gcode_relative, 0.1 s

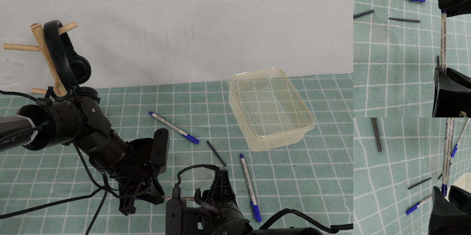R 233 -14 107, 59 3 -81, 81 -6 58, 17. L 249 92 104, -22 -48 -85, -97 8 21, 8. Camera 35 38 641, 60 2 -80, -1 -100 -4

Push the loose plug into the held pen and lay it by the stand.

T1 G91 G1 X1.3 Y-14.6 Z-1.9 A2.3 B-0.3 C2.1 S16.0
T2 G91 G1 X0.0 Y0.0 Z0.0 A0.0 B0.0 C0.0 S0.0
